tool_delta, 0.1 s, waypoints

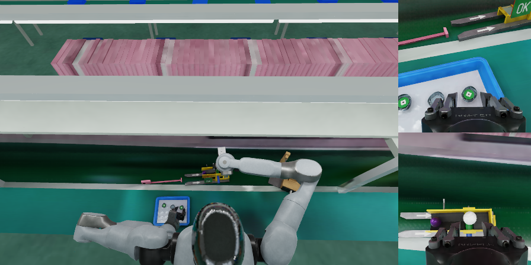R 104 1174 554, -2 93 37, 100 0 7, 37. L -137 1359 357, 15 75 64, 97 0 -24, 41. Camera 1383, -1 82 57, 100 2 0

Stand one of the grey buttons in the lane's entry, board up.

R499499501501501500501 L496500504499499500502
